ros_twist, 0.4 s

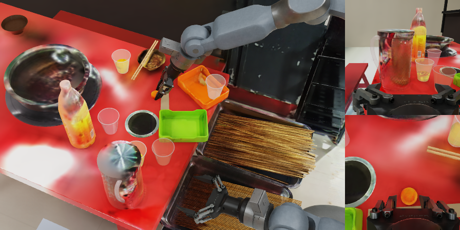R 773 -178 15, 42 12 -90, 25 -97 -1, 43. L 539 211 106, 95 -13 -27, -13 -99 1, 103. Camera 390 751 1154, 20 -59 -78, -94 -34 1

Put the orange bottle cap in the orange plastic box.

right_twist: {linear: {x: -0.001, y: 0.001, z: 0.001}, angular: {x: 0.00, y: 0.01, z: 0.00}}
right_gripper: {position: 0.027}
left_twist: {linear: {x: 0.000, y: 0.000, z: 0.000}, angular: {x: 0.00, y: 0.00, z: 0.00}}
left_gripper: {position: 0.103}
